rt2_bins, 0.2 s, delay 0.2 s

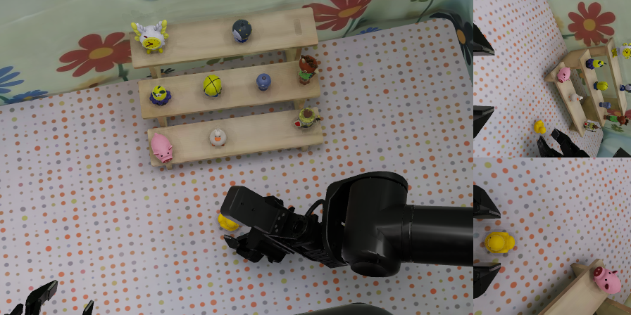R 329 0 52, 32 49 -81, 84 -55 0, 49. L 245 268 160, 65 -51 -57, -62 -78 -1, 55. Camera 155 35 1196, 24 -4 -97, -17 -99 0

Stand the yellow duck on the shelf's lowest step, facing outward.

0 128 128 128 128 128 128 140 128 128 128 128 128 128 123
